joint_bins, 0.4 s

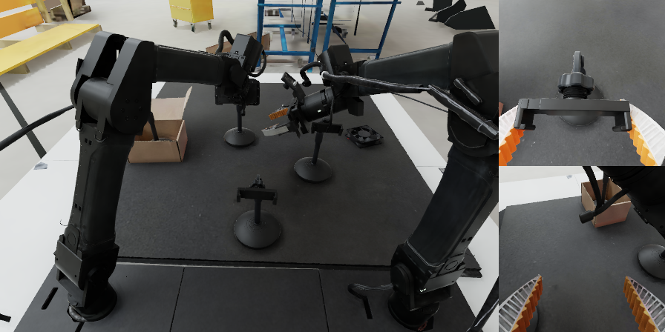R joints 21 95 69 -25 -48 -42, 356 -44 218, 19 84 -51, 97 -23 -2, 71. L joints -30 121 100 -21 -27 -21, 530 47 198, 80 4 -60, 3 -100 -2, 73. Camera -207 -4 561, 76 2 -65, 2 -100 0

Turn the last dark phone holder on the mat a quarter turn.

128 128 128 128 128 128 199 128 130 144 112 128 127 163
